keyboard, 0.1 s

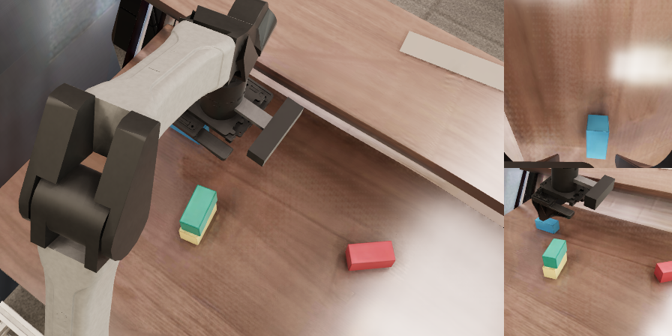R -86 777 502, -10 98 18, -57 9 -82, 65. Camera 834, 0 89 46, 100 0 0

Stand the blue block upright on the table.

> f6 s1 k1 j1
